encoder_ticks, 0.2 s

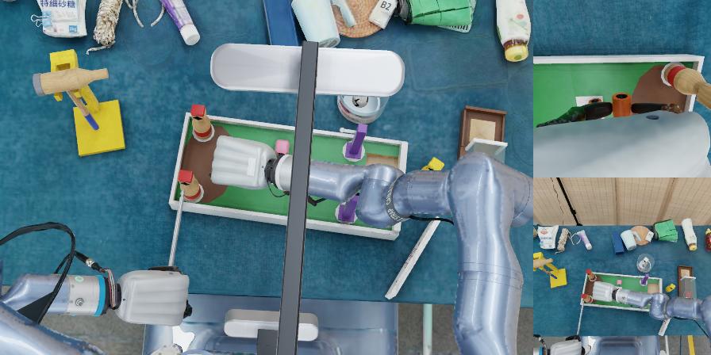R joints 83 -83 6 -84 -89 29 -17, 364 73 107, 0 3 -100, 10 99 3, 22, tips -6 97 114, -22 113 143, -25 79 89, -39 79 74, -58 82 68. L joints -42 -47 18 -118 140 53 32, 138 182 132, 0 4 -100, -9 -100 -4, 25, tips 3 96 120, 24 118 144, 24 77 86, 39 75 74, 56 75 66. Camera 32 7 1244, 28 2 -96, 6 -100 0
2995,1103,2111,1090,1038,2374,1854,22,-6,97,114,-22,113,143,-25,79,89,-39,79,74,-58,82,68,1574,1516,2258,710,3641,2650,2418,25,3,96,120,24,118,144,24,77,86,39,75,74,56,75,66

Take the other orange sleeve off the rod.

2973,1118,2076,1058,1036,2353,1828,0,-6,97,114,-22,113,143,-25,79,89,-39,79,74,-58,82,68,1574,1516,2258,710,3641,2650,2418,0,3,96,120,24,117,143,24,77,86,39,75,74,56,75,66
